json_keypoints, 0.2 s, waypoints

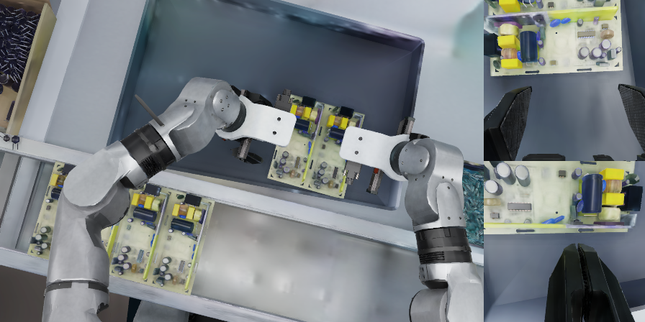R 360 -158 51, 23 33 -91, 97 -3 23, 0. L 341 2 63, 3 -49 -87, -99 7 -7, 69. Camera 152 -1 851, 18 4 -98, 23 -97 0
{"right": {"points": [332.7, -197.8, 161.2, 350.7, -157.8, 49.0, 370.2, -158.5, 53.7]}, "left": {"points": [337.5, 61.5, 166.9, 296.7, 5.2, 59.5, 384.9, -1.0, 65.9]}}

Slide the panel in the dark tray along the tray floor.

{"right": {"points": [330.3, -146.7, 170.6, 350.4, -124.3, 53.9, 369.7, -124.0, 59.0]}, "left": {"points": [326.1, 82.0, 192.8, 304.4, 24.4, 87.2, 351.0, 21.5, 89.6]}}
